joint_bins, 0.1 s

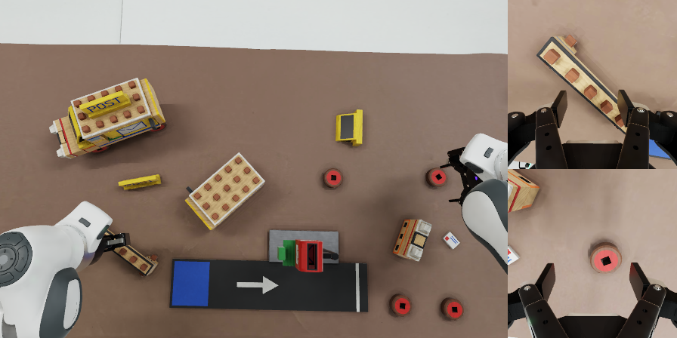R joints -26 5 17 -125 0 130 -106, 538 -480 98, 0 1 -100, 99 16 0, 80. L joints 22 -21 -38 -152 -18 133 -9, 395 333 80, -1 1 -100, 19 -98 -1, 61. Camera 450 10 878, 15 -2 -99, 0 -100 2

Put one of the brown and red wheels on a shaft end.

128 133 127 131 126 130 127 235 128 128 128 128 128 128 121 180
